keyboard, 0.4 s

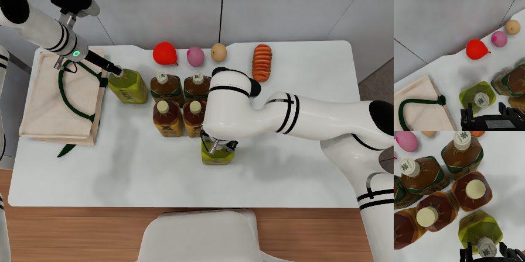R 30 656 138, 0 100 0, 89 0 -46, 53. L -266 616 347, 13 97 22, 86 0 -50, 53. Camera 848, -4 97 25, 100 4 0

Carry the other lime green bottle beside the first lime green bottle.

R> d40 r50 w8 i1 l1 L> d6 f41 w11 x12
